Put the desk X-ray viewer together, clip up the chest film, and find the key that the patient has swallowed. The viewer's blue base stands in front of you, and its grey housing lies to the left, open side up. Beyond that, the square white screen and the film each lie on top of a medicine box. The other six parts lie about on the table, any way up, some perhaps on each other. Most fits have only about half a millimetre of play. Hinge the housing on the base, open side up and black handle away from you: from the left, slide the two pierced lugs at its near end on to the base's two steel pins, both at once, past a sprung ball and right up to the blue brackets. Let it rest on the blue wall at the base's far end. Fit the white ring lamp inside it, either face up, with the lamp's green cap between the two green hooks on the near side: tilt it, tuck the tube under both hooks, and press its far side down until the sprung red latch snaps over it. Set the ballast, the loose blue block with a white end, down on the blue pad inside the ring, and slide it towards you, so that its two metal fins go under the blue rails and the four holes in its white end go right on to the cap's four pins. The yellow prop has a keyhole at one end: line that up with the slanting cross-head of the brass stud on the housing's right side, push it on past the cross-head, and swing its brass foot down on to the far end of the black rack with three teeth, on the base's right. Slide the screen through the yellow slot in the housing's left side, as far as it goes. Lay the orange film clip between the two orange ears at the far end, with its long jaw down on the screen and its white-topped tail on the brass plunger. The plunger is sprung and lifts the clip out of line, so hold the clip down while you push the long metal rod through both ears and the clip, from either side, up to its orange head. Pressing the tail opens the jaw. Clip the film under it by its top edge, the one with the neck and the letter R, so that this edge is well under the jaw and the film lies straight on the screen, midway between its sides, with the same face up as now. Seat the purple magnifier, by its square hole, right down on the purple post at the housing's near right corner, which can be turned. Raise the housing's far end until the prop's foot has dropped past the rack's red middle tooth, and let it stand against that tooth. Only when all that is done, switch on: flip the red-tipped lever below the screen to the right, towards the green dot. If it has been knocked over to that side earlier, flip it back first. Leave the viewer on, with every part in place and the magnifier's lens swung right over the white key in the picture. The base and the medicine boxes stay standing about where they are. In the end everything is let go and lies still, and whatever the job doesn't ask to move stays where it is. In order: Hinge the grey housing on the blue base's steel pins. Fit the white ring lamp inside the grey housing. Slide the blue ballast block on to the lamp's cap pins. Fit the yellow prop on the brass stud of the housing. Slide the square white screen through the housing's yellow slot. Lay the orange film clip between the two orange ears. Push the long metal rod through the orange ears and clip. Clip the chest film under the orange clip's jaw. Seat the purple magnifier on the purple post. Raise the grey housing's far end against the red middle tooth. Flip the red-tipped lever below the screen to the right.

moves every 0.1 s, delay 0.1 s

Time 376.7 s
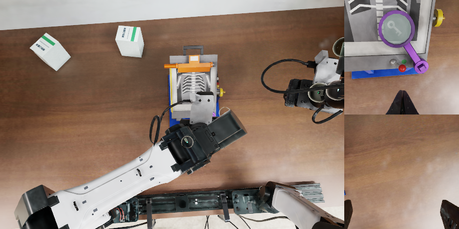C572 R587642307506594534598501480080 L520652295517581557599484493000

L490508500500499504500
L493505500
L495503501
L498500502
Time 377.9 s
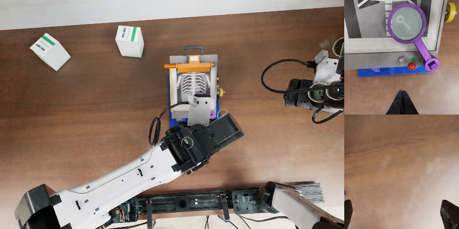C572 R587642307506594534598501480080 L518655295513581557599488494000

hold
hold
hold
hold
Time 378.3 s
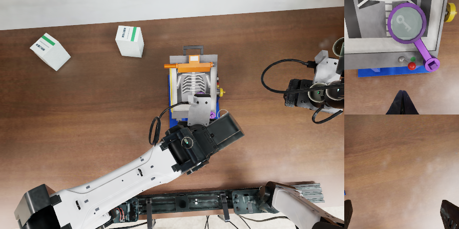C572 R587642307506594534598501480080 L518655295513581557599488494000

hold
hold
hold
hold
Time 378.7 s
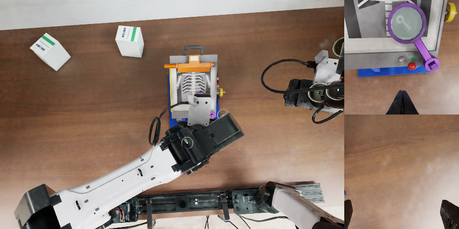C572 R587642307506594534598501480080 L518655295513581557599488494000

done
